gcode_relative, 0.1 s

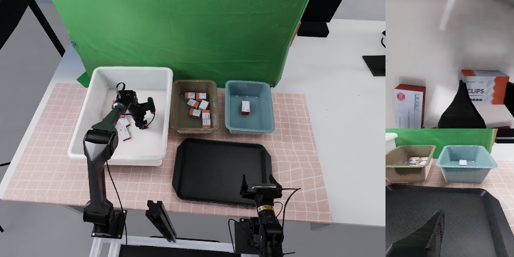R 172 -286 139, 95 5 -31, 6 -100 1, 100. L 460 232 33, 5 -12 -99, -94 -35 -1, 46. Camera -142 -46 1029, 51 3 -86, 6 -100 1

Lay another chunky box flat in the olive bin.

T2 G91 G1 X0.0 Y0.0 Z6.1 A0.0 B0.0 C0.0 S34.7
